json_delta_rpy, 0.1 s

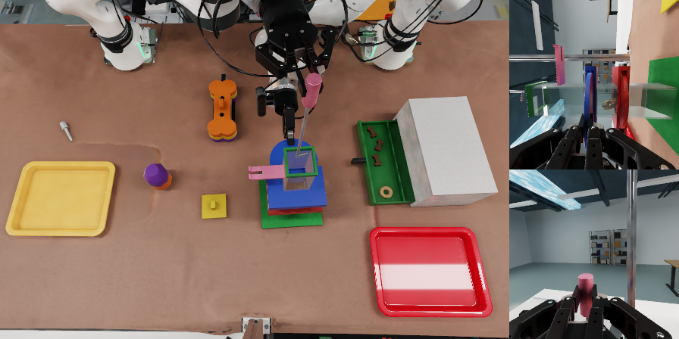R 584 97 637, 97 26 -2, 26 -97 -2, 22. L 465 108 192, 100 8 3, 3 0 -100, 8. Camera 874 25 1039, -35 -3 -93, -1 100 -2

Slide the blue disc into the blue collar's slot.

{"right": {"grip": 0.00}, "left": {"position": {"x": 2.7, "y": 0.2, "z": 0.1}, "grip": 0.00}}
